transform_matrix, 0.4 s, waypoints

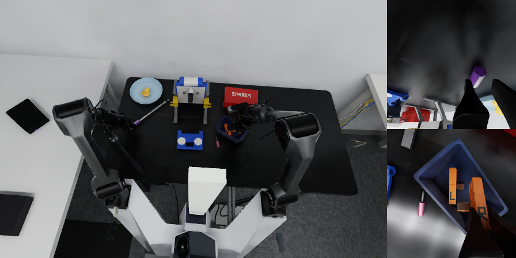R 337 -194 89, 23 8 -97, 34 -94 0, 13. L 358 340 44, 36 -35 -86, 69 72 -1, 33. Camera -150 14 988, 46 1 -89, 5 -100 2
right matrix: 0.911 0.342 0.230 0.337 0.333 -0.940 0.081 -0.194 0.244 0.003 -0.970 0.089; gripper: 0.013
left matrix: -0.625 0.691 0.364 0.358 0.593 0.723 -0.354 0.340 -0.508 -0.005 -0.861 0.044; gripper: 0.033

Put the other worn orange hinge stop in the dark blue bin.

right matrix: 0.915 0.334 0.225 0.333 0.324 -0.943 0.080 -0.193 0.239 0.000 -0.971 0.057; gripper: 0.028
left matrix: -0.624 0.691 0.365 0.358 0.594 0.723 -0.353 0.339 -0.508 -0.004 -0.862 0.044; gripper: 0.034
